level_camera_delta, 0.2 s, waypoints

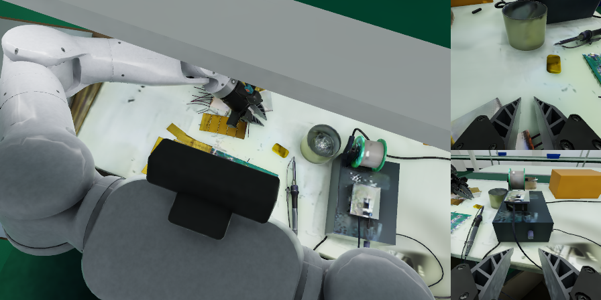R 304 733 -94, 19 51 84, 98 0 -21, 33. L 97 823 305, 64 71 -30, -43 0 -90, 17. Camera 834, 0 96 26, 100 0 0

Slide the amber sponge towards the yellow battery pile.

R500500500500500500501 L506483486500502500527
